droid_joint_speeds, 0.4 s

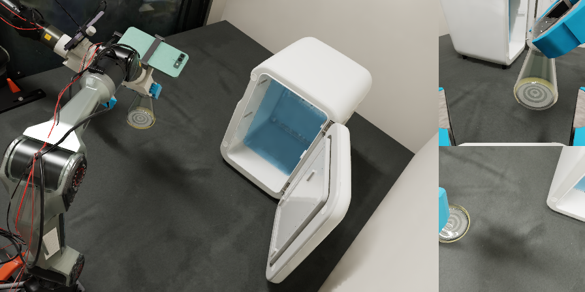R joints 31 85 -81 0 41 141, 322 -10 238, 48 46 -75, 69 -72 0, 41. L joints 28 61 -32 -2 -6 139, 308 68 179, 69 -65 -31, -68 -73 0, 157. Camera -57 -698 873, 52 49 -70, 83 -49 27

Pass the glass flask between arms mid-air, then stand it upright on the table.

[0.24, 0.29, -0.33, -0.02, 0.04, 0.02, 0.81, 0.00, 0.00, 0.00, 0.00, 0.00, 0.00, 0.00]
